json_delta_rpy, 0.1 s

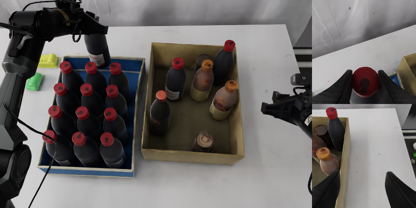R 298 -317 303, 76 -5 -64, -7 -100 0, 53. L 536 159 312, 71 -29 -65, -38 -92 -1, 30. Camera -3 0 865, 46 -2 -89, -2 -100 1

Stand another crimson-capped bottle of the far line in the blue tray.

{"right": {"grip": 0.55}, "left": {"position": {"x": -1.8, "y": 11.9, "z": -8.2}, "rotation": {"roll": 0.1, "pitch": 0.2, "yaw": 0.4}, "grip": 0.00}}
